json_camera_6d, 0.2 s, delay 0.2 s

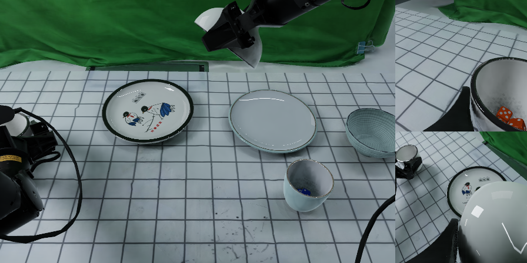R 48 -150 480, -66 20 73, 56 -52 65, 96. L -328 7 583, -44 -38 81, 88 -35 32, 75. Camera 505, 1 -67 -74
{"right": {"position": [0.048, -0.150, 0.480], "rotation": [-0.504, -0.832, -0.232, 0.558, -0.519, 0.648], "gripper": 0.096}, "left": {"position": [-0.328, 0.007, 0.583], "rotation": [-0.157, -0.856, -0.492, 0.882, -0.346, 0.320], "gripper": 0.075}}

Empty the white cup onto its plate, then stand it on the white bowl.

{"right": {"position": [0.048, -0.150, 0.480], "rotation": [-0.503, -0.833, -0.233, 0.558, -0.518, 0.649], "gripper": 0.055}, "left": {"position": [-0.306, -0.033, 0.578], "rotation": [-0.362, -0.837, -0.410, 0.892, -0.439, 0.108], "gripper": 0.035}}
